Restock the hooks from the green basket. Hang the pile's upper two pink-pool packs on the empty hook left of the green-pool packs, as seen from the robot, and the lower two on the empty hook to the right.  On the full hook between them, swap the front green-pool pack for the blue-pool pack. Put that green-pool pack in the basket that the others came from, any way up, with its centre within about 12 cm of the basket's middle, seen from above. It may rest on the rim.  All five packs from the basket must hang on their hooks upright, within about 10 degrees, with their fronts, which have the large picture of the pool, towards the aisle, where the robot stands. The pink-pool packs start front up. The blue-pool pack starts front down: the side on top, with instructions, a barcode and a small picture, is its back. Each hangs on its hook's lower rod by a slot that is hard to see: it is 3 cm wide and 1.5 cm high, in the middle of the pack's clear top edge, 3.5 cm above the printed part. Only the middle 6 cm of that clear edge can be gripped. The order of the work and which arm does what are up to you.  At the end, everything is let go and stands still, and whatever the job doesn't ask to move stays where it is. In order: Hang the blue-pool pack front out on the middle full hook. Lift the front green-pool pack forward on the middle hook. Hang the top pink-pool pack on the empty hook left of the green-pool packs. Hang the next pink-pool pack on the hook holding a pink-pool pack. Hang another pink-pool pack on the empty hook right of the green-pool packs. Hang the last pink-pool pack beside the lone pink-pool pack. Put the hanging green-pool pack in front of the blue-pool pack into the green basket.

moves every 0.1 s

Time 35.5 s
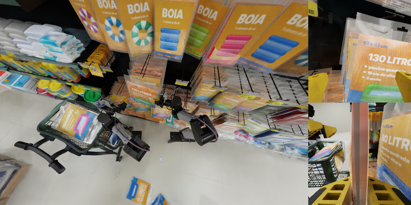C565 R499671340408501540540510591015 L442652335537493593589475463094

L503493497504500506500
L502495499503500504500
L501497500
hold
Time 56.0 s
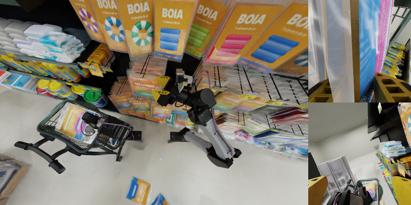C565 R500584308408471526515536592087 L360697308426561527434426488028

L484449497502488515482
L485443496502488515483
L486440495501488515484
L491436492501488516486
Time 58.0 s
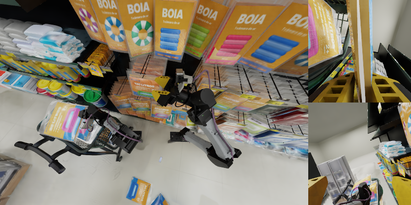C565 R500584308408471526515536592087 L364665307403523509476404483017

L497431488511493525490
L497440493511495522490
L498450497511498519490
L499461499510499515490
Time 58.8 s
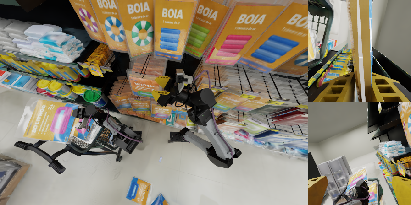C565 R500584308408471526515536592087 L363650304400505503494403476017

L501491503504502504490
L501495503503502503490
L500499503
L500502503
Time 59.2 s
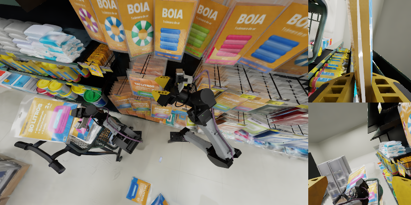C565 R500584308408471526515536592087 L363647304400500504498404472017

L500504503
L500505502
L500505502
L499505501
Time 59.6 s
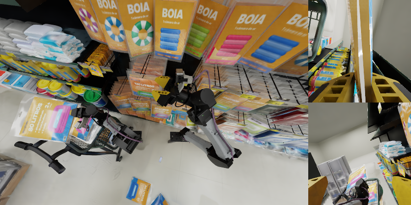C565 R500584308408471526515536592087 L363647304400500505498404472017

L499505501
L499505500
L500504500
L500503500
L500503500
L512491506502506505490
L523478511505511511490
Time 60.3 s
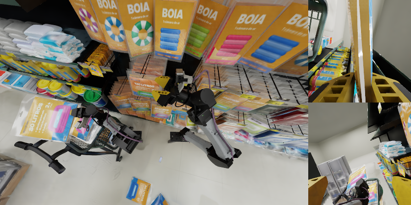C565 R500584308408471526515536592087 L364647305400500507498404472017

L538462517509518518490
L548447521513522525490
L556437523515526530490
L560433524516528532490
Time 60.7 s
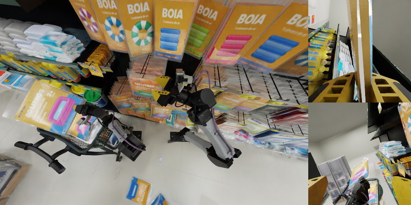C565 R500584308408471526515536592087 L375636310405482523508408461017

L565433523516529533490
L570433521515530533490
L575435518515531534490
L579437514514532534490
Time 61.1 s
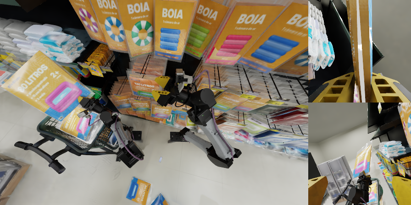C565 R500584308408471526515536592087 L397615319428447545518423438017

L583439510514532535490
L586439507513533535490
L589439502512533536490
L591440497512533537490
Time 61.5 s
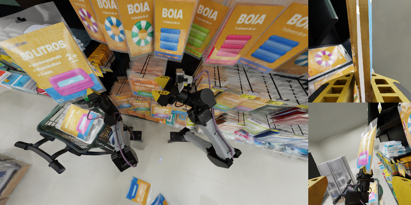C565 R500584308408471526515536592087 L421598322466423554514439422017

L592448494510532538490
L592457494508531537490
L588468495505529536490
L582477499500527535490
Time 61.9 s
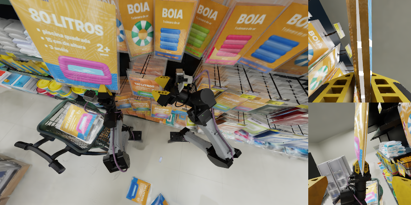C565 R500584308408471526515536592087 L450581314516410541505459409017

L571486503497523532490
L563491507493520530490
L551497512491517524490
L542500518488514521490
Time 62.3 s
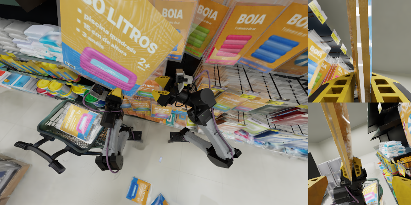C565 R500584308408471526515536592087 L471575304553419523496471404017

L524505527485508512490
L510507536482502505490
L500508541480499499490
L495506543479498495490
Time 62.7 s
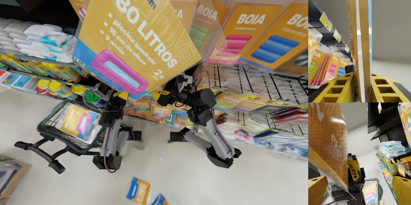C565 R500584308408471526515536592087 L477576301565426518495473404017

L493504541480498494490
L492503539481498493490
L492502536482498493490
L492502532484498493490
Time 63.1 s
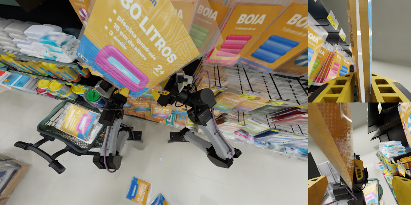C565 R500584308408471526515536592087 L477576306565427524495465406017

L493501526487499493490
L494501519491499495490
L496501511494499497490
L498501504
